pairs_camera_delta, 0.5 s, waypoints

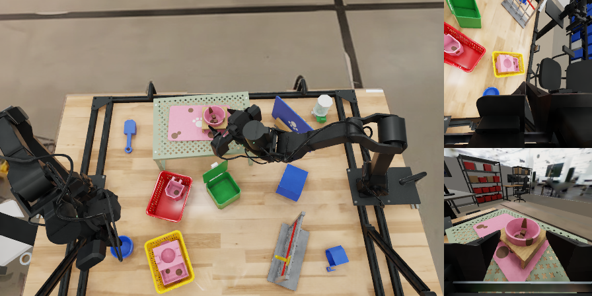R -4 -86 969, -68 -50 54, 71 -64 30, 79. L -251 228 752, 52 63 58, 21 57 -80, 0. Camera 1020, -2 -43 -90

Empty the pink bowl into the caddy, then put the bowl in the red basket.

R: position x=-13 y=-9 z=+10 rotation rx=+0.4 ry=-0.1 rz=-0.6 grip=-41 | L: position x=+0 y=+0 z=+0 rotation rx=-0.1 ry=-0.1 rz=+0.0
